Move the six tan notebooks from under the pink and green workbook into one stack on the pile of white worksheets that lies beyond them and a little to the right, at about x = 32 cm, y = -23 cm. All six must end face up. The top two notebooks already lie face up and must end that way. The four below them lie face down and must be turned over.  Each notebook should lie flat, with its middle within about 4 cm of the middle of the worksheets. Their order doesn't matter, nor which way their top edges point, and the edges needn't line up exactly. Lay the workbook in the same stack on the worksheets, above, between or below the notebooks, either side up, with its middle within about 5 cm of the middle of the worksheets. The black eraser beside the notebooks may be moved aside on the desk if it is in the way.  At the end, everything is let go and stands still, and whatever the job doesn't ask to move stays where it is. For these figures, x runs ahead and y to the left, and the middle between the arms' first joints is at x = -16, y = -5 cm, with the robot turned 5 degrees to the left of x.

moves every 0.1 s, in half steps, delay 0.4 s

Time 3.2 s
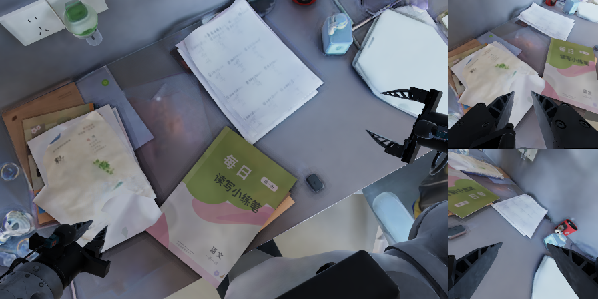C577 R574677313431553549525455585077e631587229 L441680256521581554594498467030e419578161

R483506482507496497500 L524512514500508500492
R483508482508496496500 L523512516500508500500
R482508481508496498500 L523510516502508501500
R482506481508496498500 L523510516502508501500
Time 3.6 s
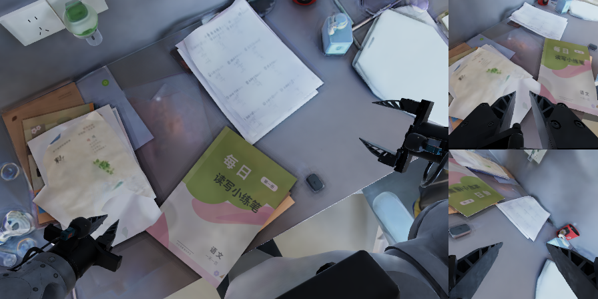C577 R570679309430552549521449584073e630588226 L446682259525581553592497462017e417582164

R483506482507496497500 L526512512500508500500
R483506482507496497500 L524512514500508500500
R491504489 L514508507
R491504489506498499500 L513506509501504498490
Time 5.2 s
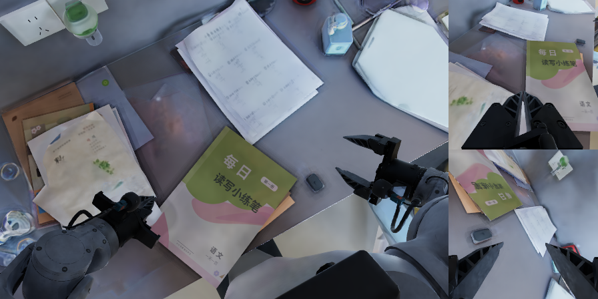C577 R558685293428549550504431572072e625594214 L464689270535580549582498443000e411599178

R483508482507496497500 L523510516502508501500
R482508483508496496500 L525510517503508499500
R482508483509496497500 L524512514500508500500
R488504489 L515506510
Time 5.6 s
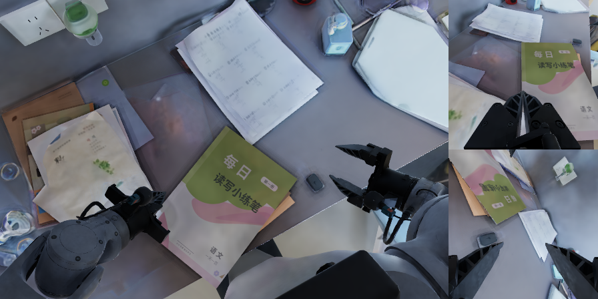C577 R555687288428548550499427568072e622596211 L470691273538580547578499438000e410604183

R491506489503498499500 L515506510500504500500
R488508485507496497500 L518510512500506500500
R486508481507496497500 L524510514500508500500
R484508480507496497500 L523510516500508500500
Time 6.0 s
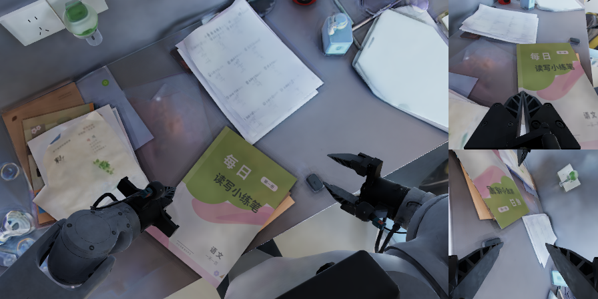C577 R552688286427547551496424564072e621597209 L473693275541579545576499434000e410607187

R485510483507496497500 L522510514503508499500
R487508484507498497500 L518508512502506501500
R488506485507498497500 L518508509500506500500
R490506486 L517506511500506500500
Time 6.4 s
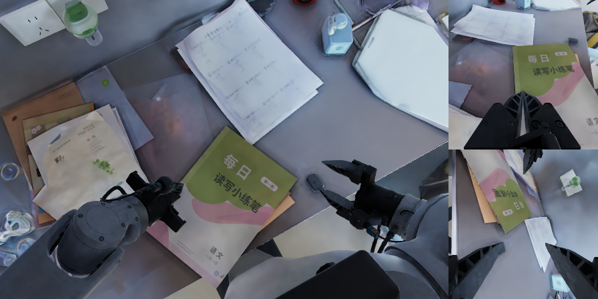C577 R549690281427546550491420560072e620598207 L478695278543579543572499430000e410611192

R491508489504498498500 L515508510500504500500
R491506492 L513506509500504500500
R494504494 L507504504
R494504494509494497500 L506504506500504500500
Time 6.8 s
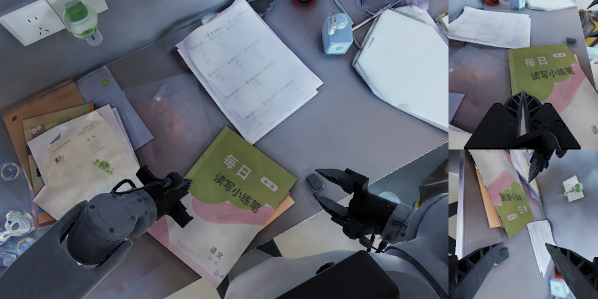C577 R546691278426545551489418556072e618599206 L482696280545579542569499428000e411613196

R494504494517490492500 L508506506
R494504494516490491500 L510504507
R494504494512492493500 L508504506502502501500
R494504494512492496500 L507504504
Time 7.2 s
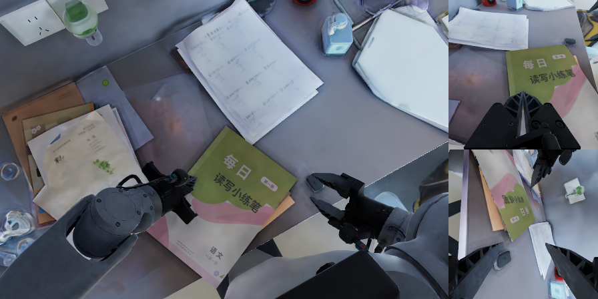C577 R545692277426544550486416553072e618600206 L483697281546579541567499426000e411615198

R494504494512492496500 L505504503500504500500
R496504495511494495500 L505504503
R496502495509494494500 L504504505
R496502495508494496500 L507504504
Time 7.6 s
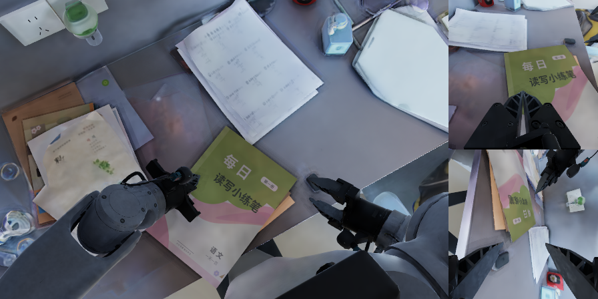C577 R544692276425543550478412542072e618600206 L485698282546579541566500425000e412616200

R495502497508496498500 L505504503
R497502498507496497500 L503502502500502500500
R498502496505496496500 L503504502
R498502496507496497500 L503504502
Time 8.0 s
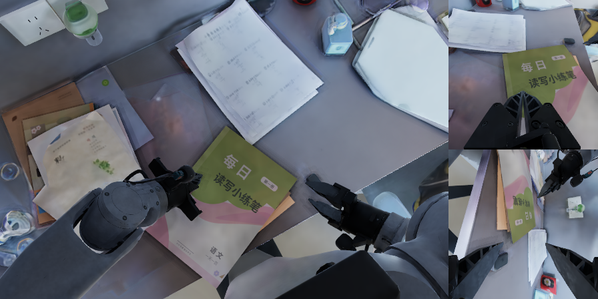C577 R543693275424542550473410534072e618601206 L486698283547579540565500424000e412617201

R496502495507496497500 L505502503500502500500
R498502496507496497500 L503502502
R497502498507496497500 L503502502
R495504497507496497500 L503504502500502500500
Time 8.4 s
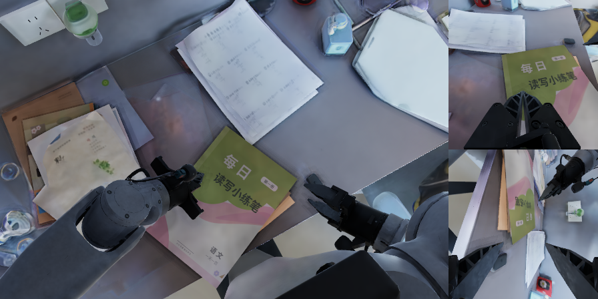C577 R543693274424541550470409530072e618601206 L487699284547579540565500424000e412617202

R495502497507496497500 L505504503
R498502496507496497500 L504502505
L502502504
hold
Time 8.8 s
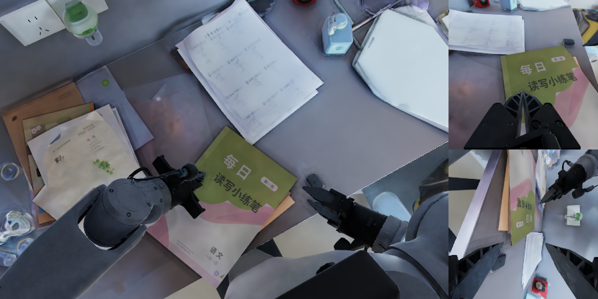C577 R542693273423541549467409525072e618602206 L488699284548579539564499423000e412618203

hold
hold
R491510503 L500504500
R484518506500498500500 L498510499
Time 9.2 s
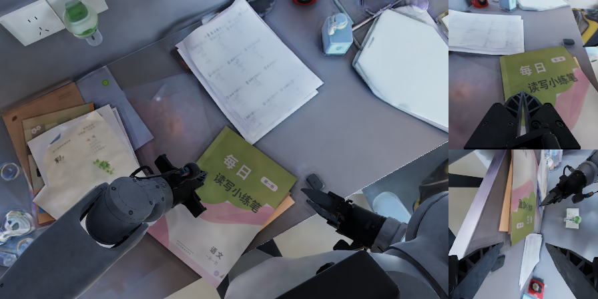C577 R542693273423540549466409522072e618603207 L488699284548579539563499423000e413618203

R480520508 L499512497
R480520508500498500500 L501514496
R484518506 L502512497
R482512509 L502514497
R478506512 L502516497
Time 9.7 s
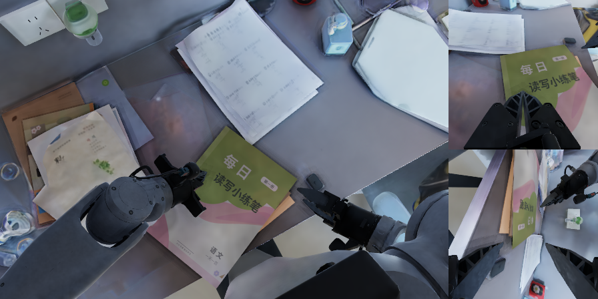C577 R539697274422540548466409521072e617606207 L488701285548579539563500423000e413619204

R477502513 L501516496
R477498513 L501512496
R483498508 L502508497
R489494505 L502504497
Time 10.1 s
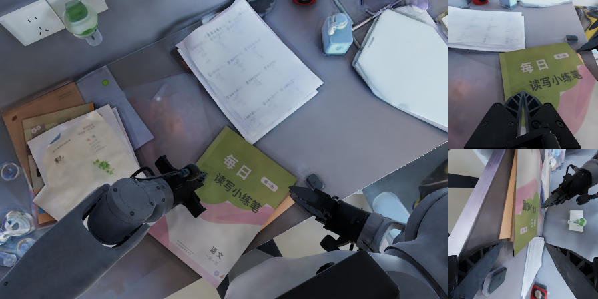C577 R536699275422541548465409521072e617610208 L488703284548579539563500423000e413619204

R493494503 L501504498
R494488501504498505500 L501504498
R496482499507498512500 L501502496
R498490499503500507500 L501504496
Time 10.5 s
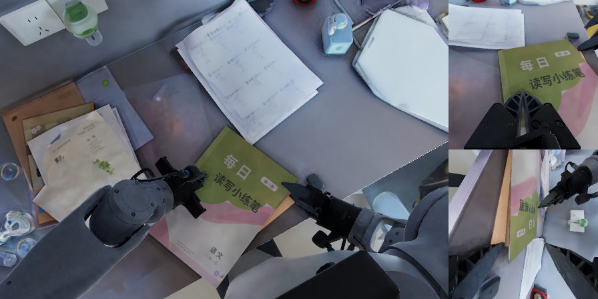C577 R532699277422541548465409521072e616612209 L488704284548579539563500423000e413620204

R500490500501500506500 L501504496
R499486502502500508500 L501504496
R500486500502498508500 L501504496
R500486500501498506500 L501504496
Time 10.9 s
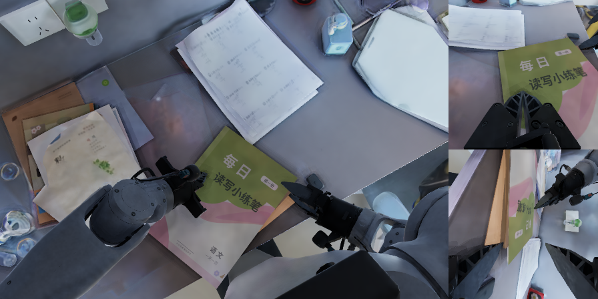C577 R532697277420536548470407519072e616612209 L488704285548578539563500423000e413620204

R500488500501500506500 L501504496
R499486502503500507500 L499504494
R499490502 L499504494
R500492500501500506500 L502504494
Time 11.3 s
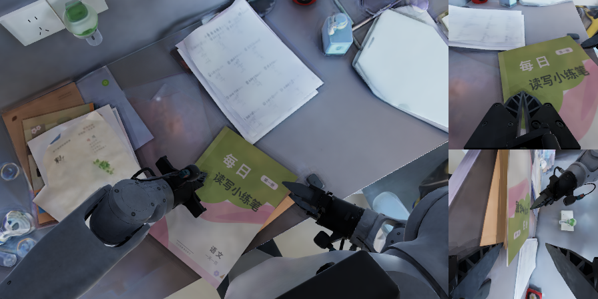C577 R532694277418531548474405518072e617612210 L488704285548578540563500423000e413620204

R500490500501500506500 L502504494
R501492503499498504500 L500504493
R499490502 L500504493
R499490502502500504500 L500504493
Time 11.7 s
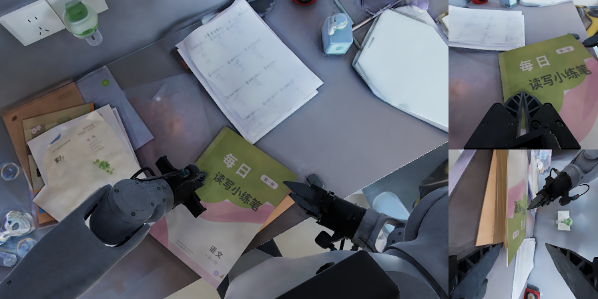C577 R532693277417528549477404516072e617612210 L488704285548578540563500423000e413620204

R499490502 L500504493
R501492503501500506500 L500504493
R501492503 L500504493
R499492502 L500506493
